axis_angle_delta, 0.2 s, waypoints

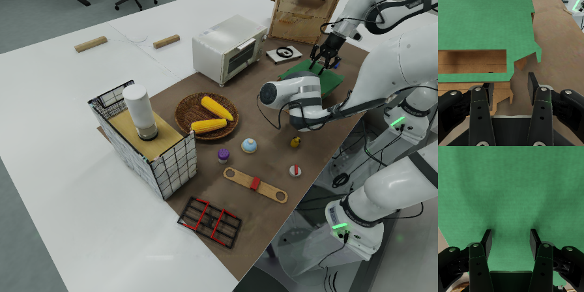R 472 -26 134, 5 34 -94, -99 13 0, 51. L 411 170 93, -14 -83 -55, -99 15 2, 44. Camera 241 956 716, 35 -45 -82, -73 -68 6

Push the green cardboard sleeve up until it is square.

right position: -0.5 -0.2 -0.6; rotation: 0.43 0.55 0.72 0.6; gripper: 5.0
left position: -0.1 -2.3 4.4; rotation: 0.68 -0.49 0.55 3.0; gripper: 4.4
